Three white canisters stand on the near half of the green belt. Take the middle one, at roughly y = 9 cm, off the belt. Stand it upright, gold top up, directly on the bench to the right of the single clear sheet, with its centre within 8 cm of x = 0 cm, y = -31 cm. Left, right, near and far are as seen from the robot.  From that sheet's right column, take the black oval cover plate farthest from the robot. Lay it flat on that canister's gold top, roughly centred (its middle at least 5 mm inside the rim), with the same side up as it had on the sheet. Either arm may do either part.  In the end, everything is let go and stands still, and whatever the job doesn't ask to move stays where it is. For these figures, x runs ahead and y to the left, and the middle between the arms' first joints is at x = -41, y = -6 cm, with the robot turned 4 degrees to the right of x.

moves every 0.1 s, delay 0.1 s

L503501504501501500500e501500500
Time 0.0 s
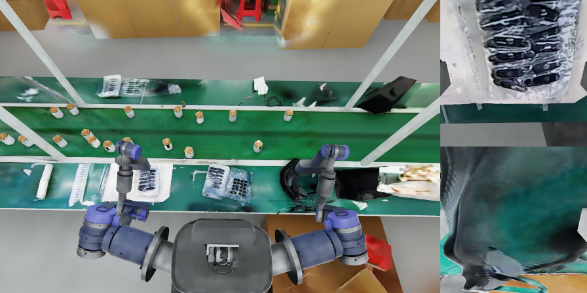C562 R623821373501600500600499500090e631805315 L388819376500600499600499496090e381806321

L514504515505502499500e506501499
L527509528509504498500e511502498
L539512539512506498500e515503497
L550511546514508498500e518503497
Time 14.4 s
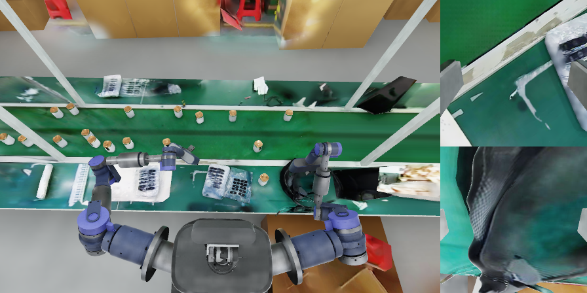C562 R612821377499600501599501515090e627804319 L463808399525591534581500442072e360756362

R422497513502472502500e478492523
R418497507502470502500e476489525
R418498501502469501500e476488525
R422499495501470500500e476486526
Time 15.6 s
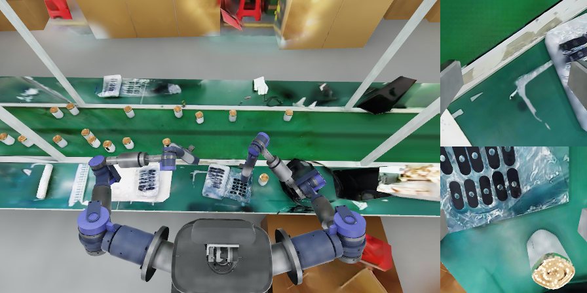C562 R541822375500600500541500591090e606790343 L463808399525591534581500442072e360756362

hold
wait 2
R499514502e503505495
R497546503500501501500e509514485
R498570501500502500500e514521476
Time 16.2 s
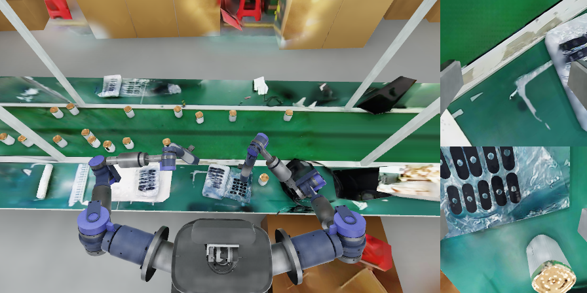C562 R539828376499600501541499591090e606791342 L463808399525591534581500442072e360756362

R502559499e510517480
R502526499e505507491
R501505499
hold
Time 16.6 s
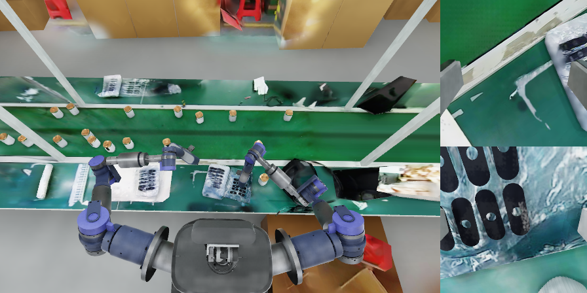C562 R539846376500600500542500591090e610797335 L463808399525591534581500442072e360756362

hold
hold
R500501501500500500460
R500502501500500500460
R500501501500500500460
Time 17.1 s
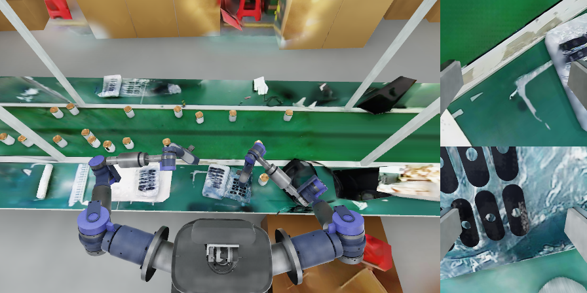C562 R539846376500600500542500591061e610797335 L463808399525591534581500442072e360756362

R501501501500500500460
R501502501500500500471
R500502501499500500491
hold
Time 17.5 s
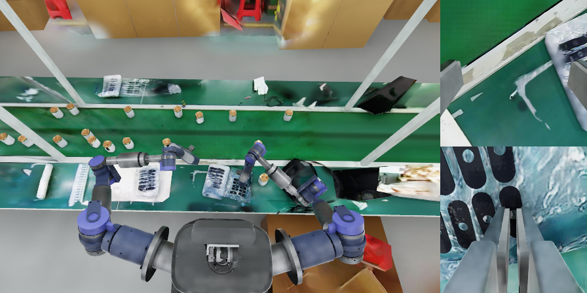C562 R539847376500600501542499591004e610797335 L463808399525591534581500442072e360756362

R500501501
hold
R500502500
R500503500
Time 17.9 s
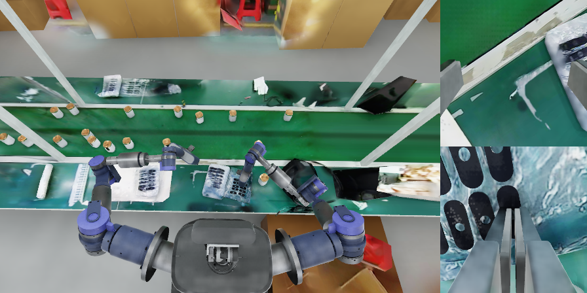C562 R540847376500600500543500591002e610797335 L463808399525591534581500442072e360756362

R500502500
R500502500
R500502500
R500503500
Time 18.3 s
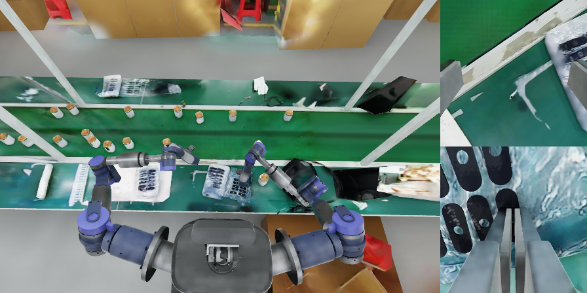C562 R539848377500600500542500591002e610797335 L463808399525591534581500442072e360756362

R500503500
R500502500
R500500500
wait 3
R501501502500491500500
R501501505500483500500
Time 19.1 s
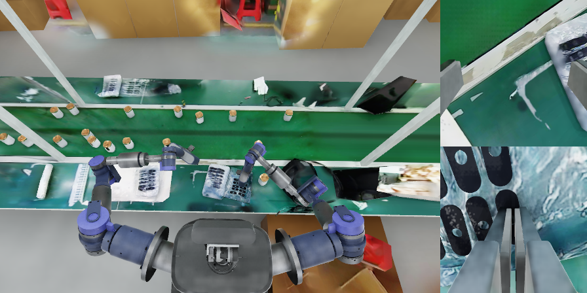C562 R539849377500600500540500592002e610797335 L463808399525591534581500442072e360756362

R501500506500482500500
R502500506500483500500
R501500504500490500500
R501500504500491500500
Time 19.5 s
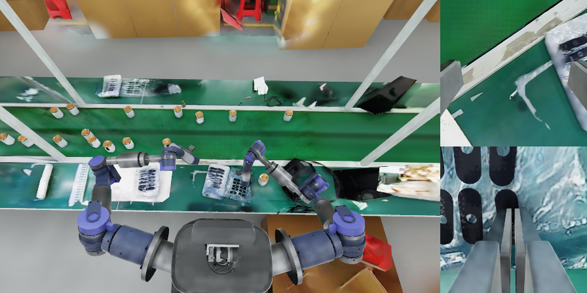C562 R539849379500600500515501599002e612795339 L463808399525591534581500442072e360756362

R501500504500487500500
R501500504500488500500
R501500504500490500500
R501500504501490500500
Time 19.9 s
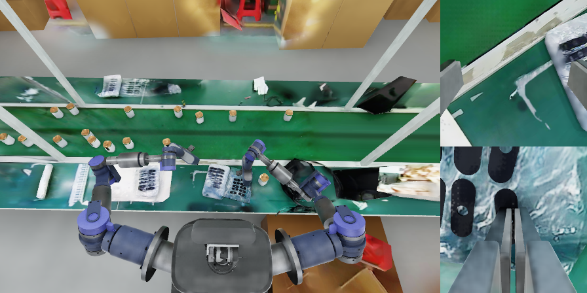C562 R540849380500600499498501600002e613793341 L463808399525591534581500442072e360756362

R501500503501491500500
R502501503500492500500
R501501502500495500500
R500498501
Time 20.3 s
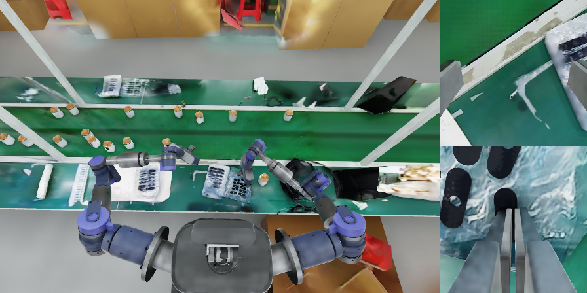C562 R540849381499600500485500599002e615792342 L463808399525591534581500442072e360756362

R501496500
R501497499
R500498498
R499498498500500500523
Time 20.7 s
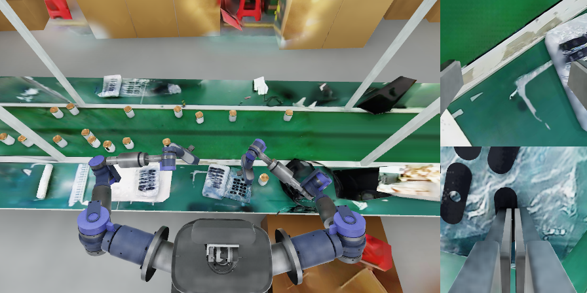C562 R540848381500600500485500599002e615792342 L463808399525591534581500442072e360756362

R500498498500500500523
R500499498500500500507
hold
hold
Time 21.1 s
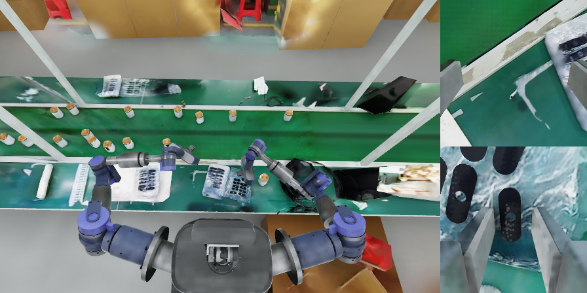C562 R540848381500600500484500599025e615792342 L463808399525591534581500442072e360756362

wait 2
R500501500
R500502500500499500500
R501502499500498499500
R501502499
R501502500500499500500
R501503500500498500500
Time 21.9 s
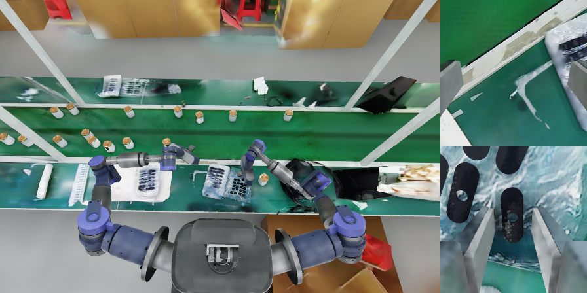C562 R540848380501600500483500599025e615792342 L463808399525591534581500442072e360756362

hold
R500502499
R500502500
R501502500
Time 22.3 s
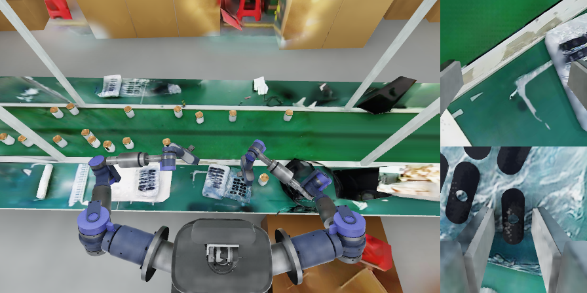C562 R540849380501600500481500598025e615792342 L463808399525591534581500442072e360756362

R500503500
R500503500
R500500500
R500500500
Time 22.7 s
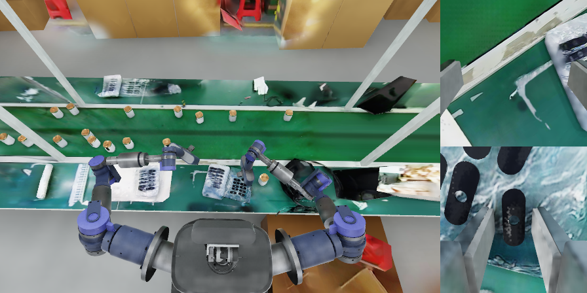C562 R541849380500600500481500598025e615792342 L463808399525591534581500442072e360756362

R500500500
R501499500
R501498500
hold
R500500500500500500487
R500500500500500500487
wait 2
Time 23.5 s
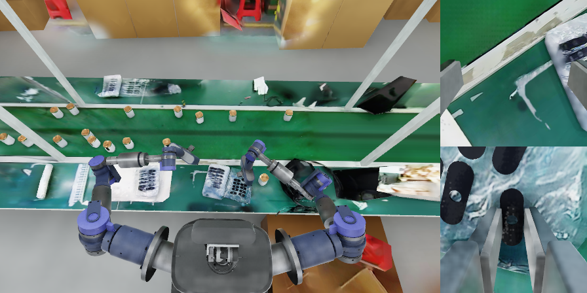C562 R541849380500600500481500598015e615792342 L463808399525591534581500442072e360756362

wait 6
R500496500
R500492500
R502483499
R504475500
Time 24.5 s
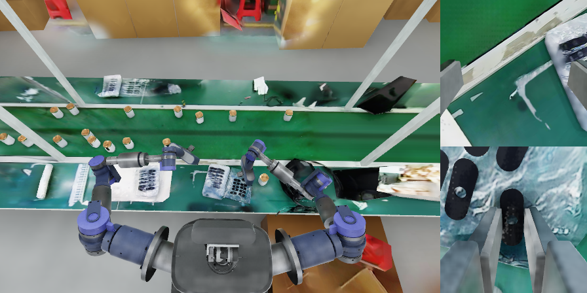C562 R541847380501600500481500598015e615791343 L463808399525591534581500442072e360756362

R511467500
R518461498
R520464498
R518469499
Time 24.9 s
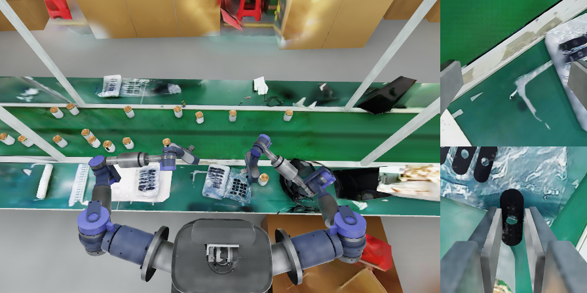C562 R547833379501600500481500598015e618788346 L463808399525591534581500442072e360756362

R509484500
R502497501e497503498
Re497503497
hold
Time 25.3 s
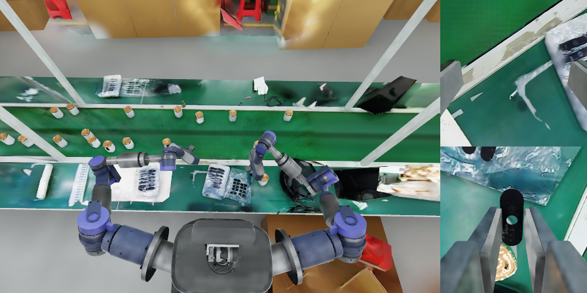C562 R551826379501600500481500598015e620787347 L463808399525591534581500442072e360756362

hold
hold
R518505498e517503494
R551512495e549508482
R558513493e555507478
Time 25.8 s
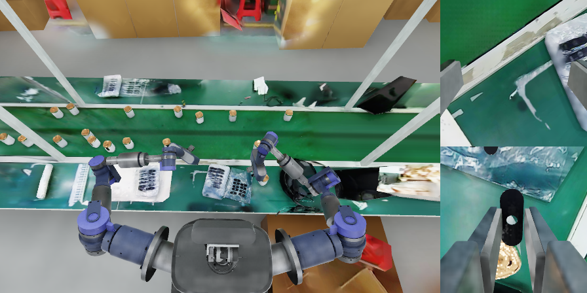C562 R556828378501600500481500598015e624788345 L463808399525591534581500442072e360756362

R532507497e530503488
R507502500
hold
hold
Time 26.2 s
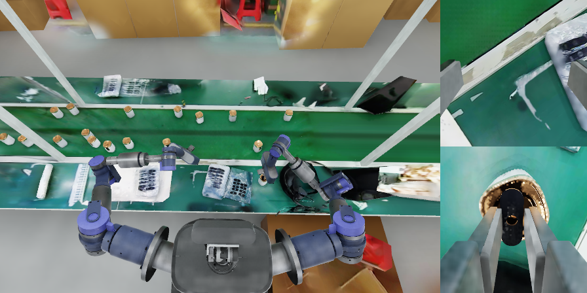C562 R568831377501600500482500598015e636789340 L463808399525591534581500442072e360756362

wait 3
R501501500
hold
R501502501500500501500
R501502501
R501502500
R500502500
R500502500
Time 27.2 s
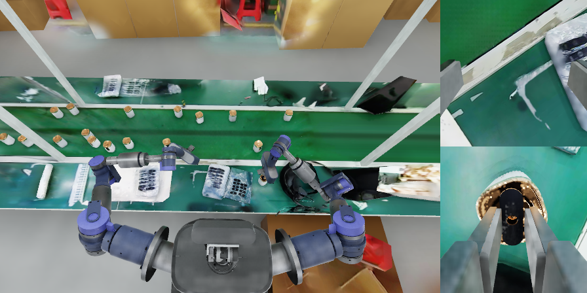C562 R568831377500600500481500598015e637789340 L463808399525591534581500442072e360756362

R501502500
hold
R500501500
R500502500
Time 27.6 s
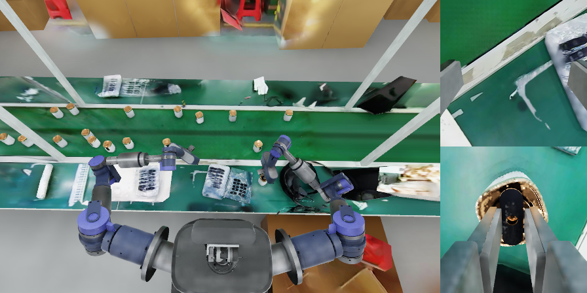C562 R568832377500600500481500598015e637789339 L463808399525591534581500442072e360756362

R500502500
R500502500
R500502500
R500502500
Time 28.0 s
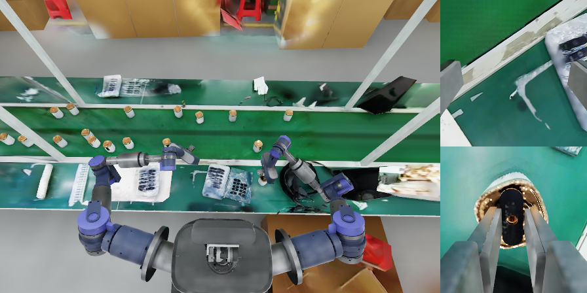C562 R568832377500600500481500598015e637790339 L463808399525591534581500442072e360756362

R500500500
R500500500
hold
R500499500
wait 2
R500499500500500500512
R500500500500500500512
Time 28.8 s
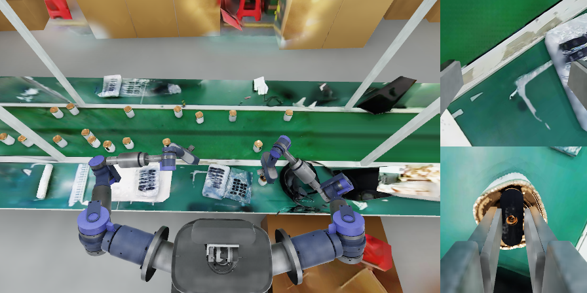C562 R568832377500600500481500598019e637790339 L463808399525591534581500442072e360756362

hold
hold
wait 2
R500494500
R500487500
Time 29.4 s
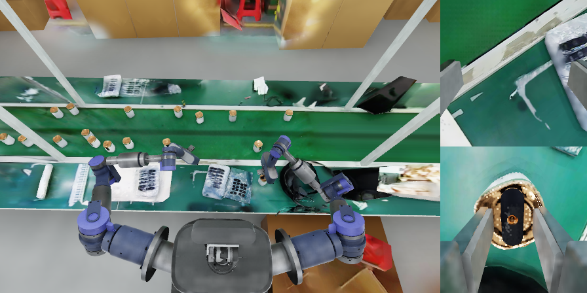C562 R568832377500600500481500598027e637789339 L463808399525591534581500442072e360756362

R500479500500500500514
R500473500500500500514
R500471500500500500513
R499471500500500500510
